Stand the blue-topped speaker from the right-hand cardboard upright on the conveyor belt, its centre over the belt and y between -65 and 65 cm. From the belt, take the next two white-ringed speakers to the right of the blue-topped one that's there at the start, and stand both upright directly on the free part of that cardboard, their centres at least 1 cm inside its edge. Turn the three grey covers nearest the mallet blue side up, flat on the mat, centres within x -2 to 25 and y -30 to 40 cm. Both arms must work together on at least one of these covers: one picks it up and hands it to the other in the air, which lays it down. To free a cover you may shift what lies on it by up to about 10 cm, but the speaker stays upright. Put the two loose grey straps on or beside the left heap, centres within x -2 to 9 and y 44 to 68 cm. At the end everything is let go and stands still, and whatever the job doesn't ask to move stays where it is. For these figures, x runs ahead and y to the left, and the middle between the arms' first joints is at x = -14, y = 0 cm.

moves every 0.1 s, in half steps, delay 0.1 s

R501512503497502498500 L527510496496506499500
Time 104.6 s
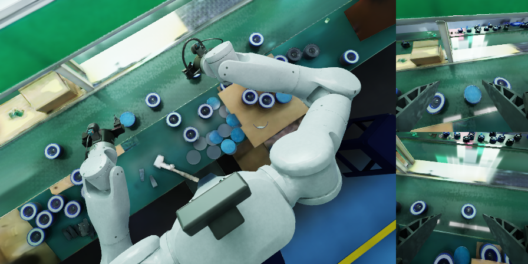C581 R494683348463581545576498565082e594639302 L410685291466559573591502541083e442666169

R502522508495502497500 L554520495491514499500
R501528510493502496500 L568526492487518498500e474478485
R499526509493504496500 L566526491487518498500e464474489
R499526509493504496500e486492515 L565522492487518501500
R499526509493502496500e487488516 L567524493488518500500
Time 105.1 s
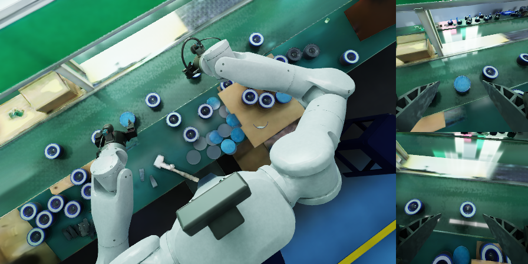C581 R494690349467585541577499563082e591640302 L425691289476567570596505528083e438664168

R502524516493502496500 L568524494489518498500e475484502
R500524514493504496500 L566524491488516500500e468480505
R497528508493504496500 L563522491489518502500
R497526508493502496500 L569522493488518500500
R499526509492502495500e484490513 L568522492488518500500
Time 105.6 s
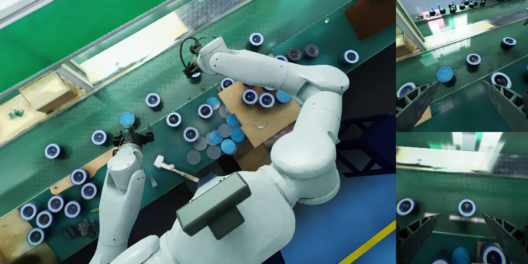C581 R495697352472589537579499561082e588640305 L441697287486574565599507513083e434662170

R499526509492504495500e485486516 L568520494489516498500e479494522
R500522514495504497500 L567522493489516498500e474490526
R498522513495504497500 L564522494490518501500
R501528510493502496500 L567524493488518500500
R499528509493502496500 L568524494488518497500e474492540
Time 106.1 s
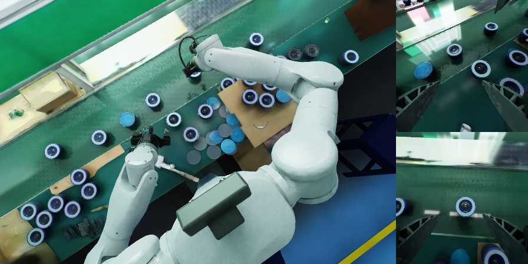C581 R495703355476592532581500559082e584639307 L457703285496580560600506500083e432662175

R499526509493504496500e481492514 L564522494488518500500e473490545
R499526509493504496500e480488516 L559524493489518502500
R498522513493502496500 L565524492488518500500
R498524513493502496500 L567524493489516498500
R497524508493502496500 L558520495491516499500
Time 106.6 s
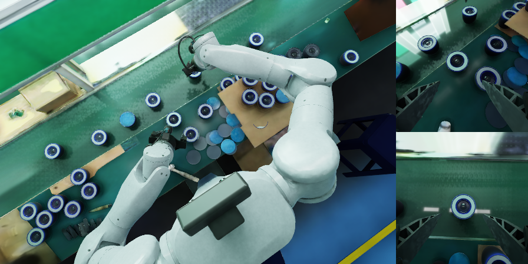C581 R496710357481594527582500557082e580639309 L473709283505586551599503484083e428661185

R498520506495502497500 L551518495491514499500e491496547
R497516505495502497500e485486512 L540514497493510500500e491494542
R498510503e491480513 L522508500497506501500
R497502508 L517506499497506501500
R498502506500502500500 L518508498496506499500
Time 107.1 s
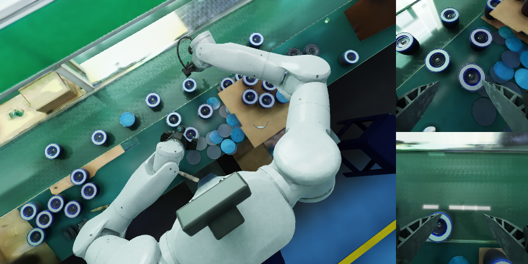C581 R495714358484596524583500556082e576638311 L484713281510589544597501475083e426661195

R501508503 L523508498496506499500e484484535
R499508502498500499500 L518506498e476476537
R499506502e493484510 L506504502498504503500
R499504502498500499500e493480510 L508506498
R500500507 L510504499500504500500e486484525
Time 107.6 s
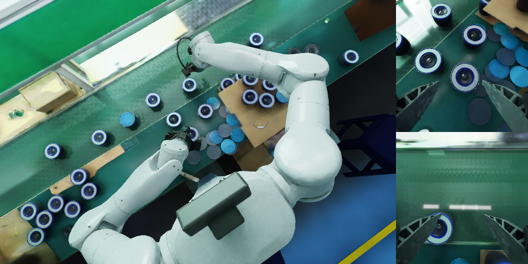C581 R495716358485596522583500556082e575637312 L488714281512590542596500472083e424659200

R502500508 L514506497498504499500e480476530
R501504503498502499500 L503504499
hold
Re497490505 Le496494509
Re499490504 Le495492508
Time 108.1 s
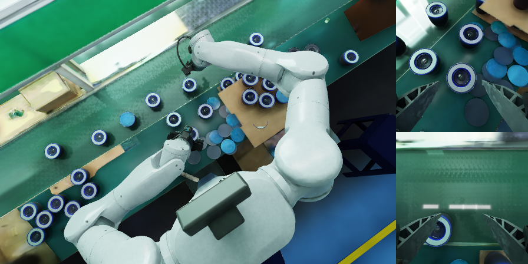C581 R495717359486597522584500555082e574636313 L490715281513590541595500470083e422656204

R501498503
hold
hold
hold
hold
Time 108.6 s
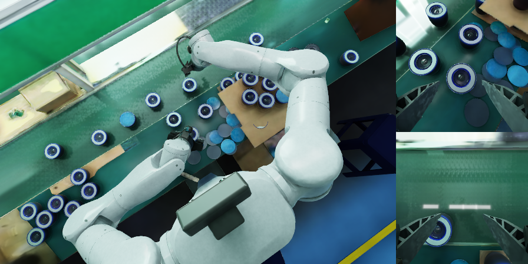C581 R495717359486597522584500555082e574635313 L490715281513590541595500470083e422656205

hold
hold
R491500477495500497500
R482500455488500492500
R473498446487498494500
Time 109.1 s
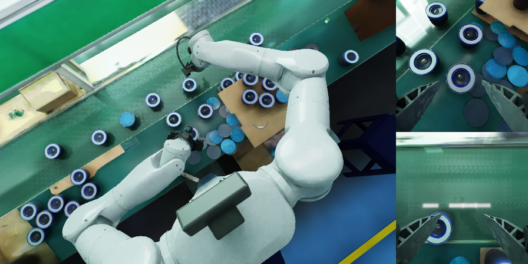C581 R495717356488597519584500554082e573635313 L490715281513590541595500470083e422656205

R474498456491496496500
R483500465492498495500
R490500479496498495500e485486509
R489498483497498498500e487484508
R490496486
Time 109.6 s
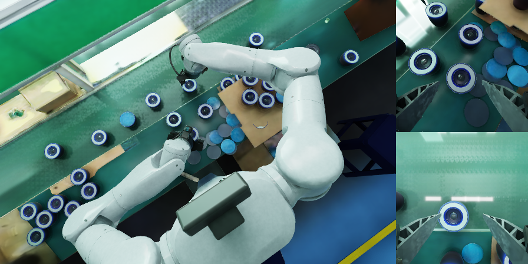C581 R491717347492599511584500555082e568635314 L490715281513590541595500470083e422656205

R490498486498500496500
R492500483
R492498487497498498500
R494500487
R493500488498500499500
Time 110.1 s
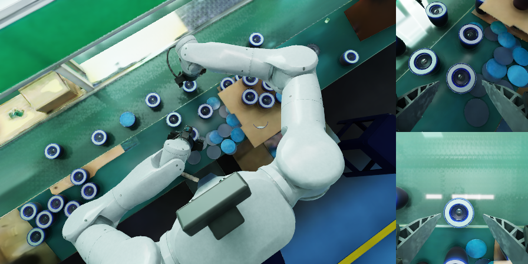C581 R489717344494599509584500555082e566634315 L490715281513590541595500470083e422656205

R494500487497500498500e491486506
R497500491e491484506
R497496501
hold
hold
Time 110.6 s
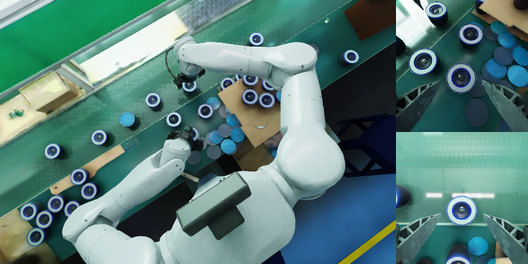C581 R489716342495600507584500555082e565632316 L490715281513590541595500470083e422656205

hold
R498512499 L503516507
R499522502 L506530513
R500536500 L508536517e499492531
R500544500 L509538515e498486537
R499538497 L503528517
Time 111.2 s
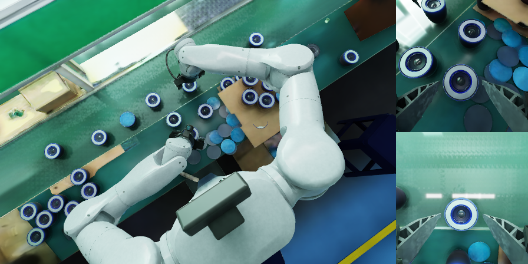C581 R488722343495600507584501555082e564634315 L491722284513591541596500471083e422655208

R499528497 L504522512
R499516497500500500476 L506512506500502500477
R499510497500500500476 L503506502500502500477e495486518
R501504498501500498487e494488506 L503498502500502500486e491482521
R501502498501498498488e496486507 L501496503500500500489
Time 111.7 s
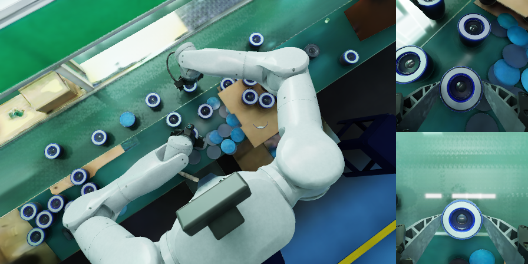C581 R488725343495600507584501554071e563635315 L491725285513591540595500470072e422654212

R501486498501498498488 L501490503500500500489
R501474498500500500488 L503486502502500501489
R501478503 L502486504
R501464506 L505478503e490480515
R501448503 L503470502e486476517
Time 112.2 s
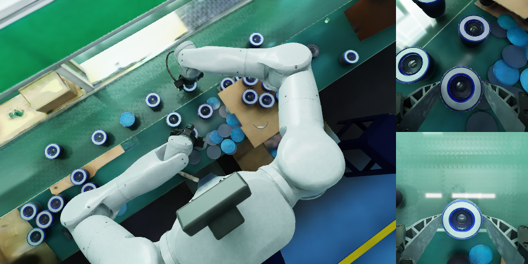C581 R489721342496600507584500554071e563632316 L491723285512591540596500471072e421652214

R497458505 L501476506
R497482505 L503490502
hold
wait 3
R523494494 L494500498
R544486488 L486500496
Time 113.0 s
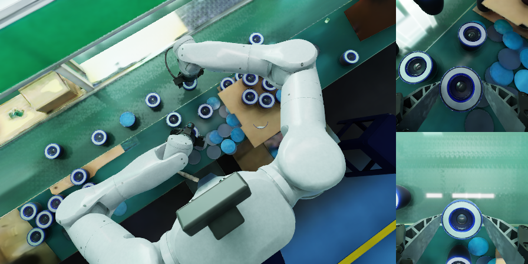C581 R489716342495600507583500555071e567629316 L491720285512591540595500470072e419649215

R558484488 L480500494
R559484486 L480500494
R559484486 L482500495e483478496
R559484486 L482500495e485478497
R559484486 L479500496
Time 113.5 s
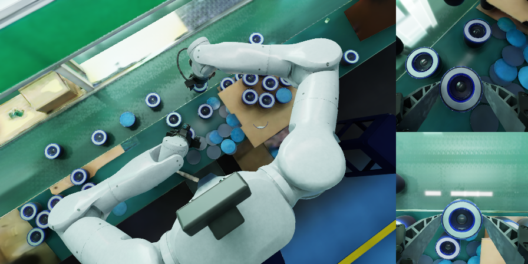C581 R502712338495600507583500555071e578626314 L487720284512591540595500470072e417646213

R560484485 L480502494
R560486485 L483502493
R558486485 L483500493
R558486485 L482502495
R558484485 L480504494
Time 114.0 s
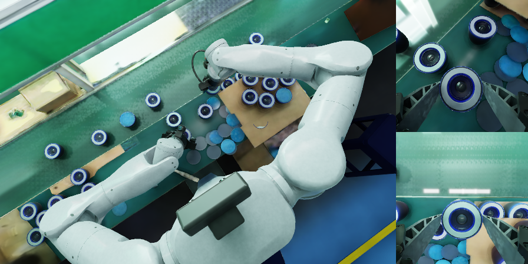C581 R515708334495600507584500555071e592621310 L483720282512591540595500470072e414643210

R560486485 L480506494e488482492
R559488486 L482506495e489482495
R537494491 L488502500
R533502493 L491506499
R534506489 L494510498
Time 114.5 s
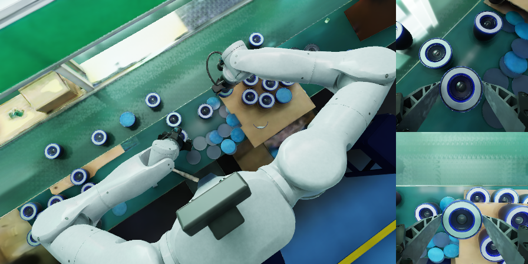C581 R528705331494600508584501555071e603617303 L479721281513591541595500470072e412641208

R538508489 L494512498
R523514494 L497510498
R509520497 L498510499
R504520498 L498510499
R502518497 L500508500
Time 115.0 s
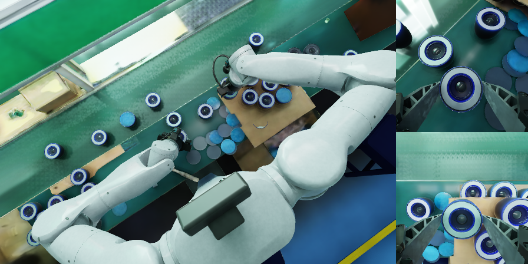C581 R533709329495600507584500555071e606616300 L478723281512591541595501470072e412641208

R501516498 L500506500
R501514498 L502506501
R501514498 L503506499
R501512498 L503504499
R501508498498500499514 L501502498498500499514
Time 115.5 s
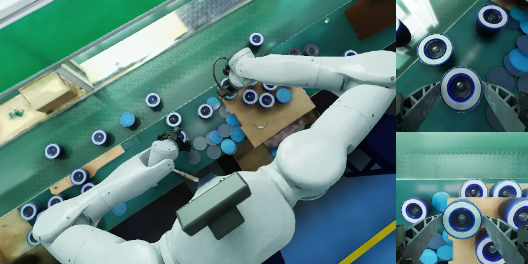C581 R533712329495600507584500555071e605617301 L478724281512591541595501470072e412641208

R500502500500500500512 L500500500498500499513
R498500499500500500509 L500500500500500500510
hold
hold
hold
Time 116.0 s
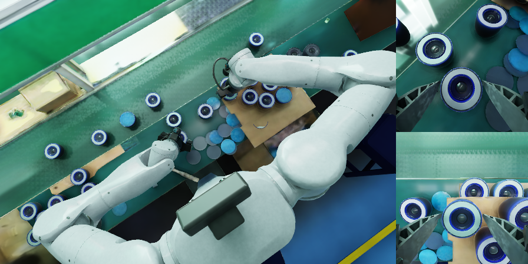C581 R533712329495600507584500555082e606616300 L478724281513591540595500470082e412640207

hold
R501470498 L496474488
R503440495 L494448477
R519432500507496504500 L482442469497496501500
R535440501510494507500 L472450463493492500500
R560464496509494508500 L458468458490490501464
R570482498511494509500 L450482455487488501464
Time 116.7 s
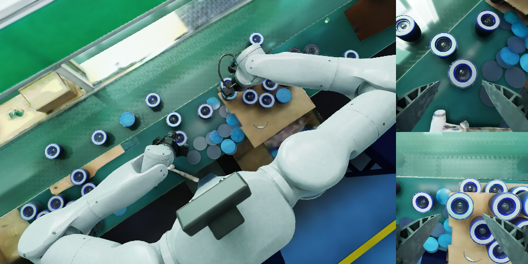C581 R537700328492599510581501558082e612611293 L474714273511592536596499474076e409636201

R584498493510496507500 L444496454486486503477
R584506488510496507500 L445502457486486503495
R583508487507496507500 L444508454486486503500
R584508488507496507500 L443508456486486503500
R582508492510496507500 L444508454484486502500
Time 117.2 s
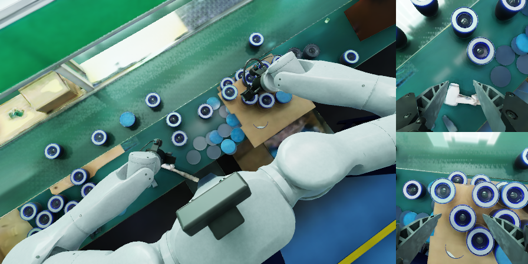C581 R554699327482596519577502564082e622601274 L461714261506597525599498485048e406629190

R584510488508496505500e508448441 L444508454487486501500
R584510488507496507500e502448449 L443508456487486501500
R589510489508496505500 L442510453486484503500
R587510488508496505500 L441510454486484503500
R584508488508494505500 L442510453484486502500
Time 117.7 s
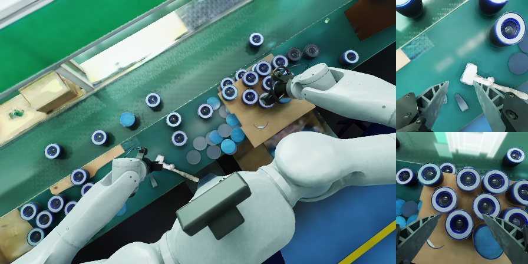C581 R574701325471592527571502570082e624590260 L446717249502599513600498499048e406624180

R555506493 L465506473490492501500
R549506494502500501500 L470510476492492502500
R545504494504496505500 L471514471492492502500
R553506492505498503500 L468514469492492502500e498484492
R532504495 L482508481494494501500e498486499
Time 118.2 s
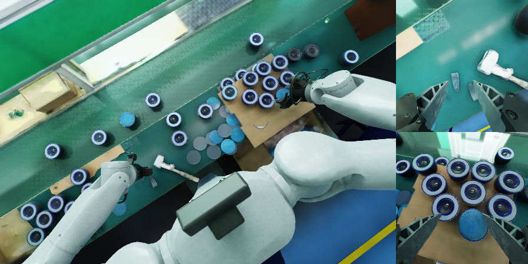C581 R585702324467589530569501572082e624587256 L439719242501600505600499506048e407621176

R525504495502498501500 L486512493496496502500
R524504496503496502500 L493518496
R529504495 L496520495497498501500
R522502495502500501500 L499518494496496499500
R517502497 L498514496
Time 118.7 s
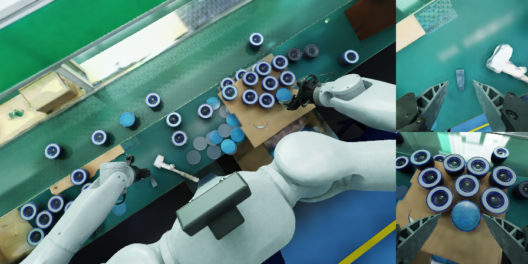C581 R591703323465588532568500574082e624586254 L436722240500600502600500509048e406620177

R517502497501498503500 L498512496
R514502497 L499512494
R516502498 L501512496498498499500
R513500499502498501500 L501512496e495494516
R508500498 L499508497e496494514
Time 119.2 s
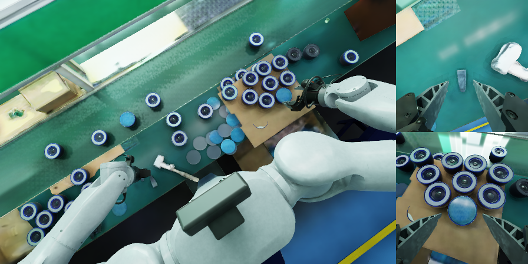C581 R595703323463587533567501574082e624586254 L435725239500600501599500511048e406621178

R504502498
hold
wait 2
R495514504 L504506501497494501493
R489530510 L506510502497488501493
R481538514 L504514501500492500489
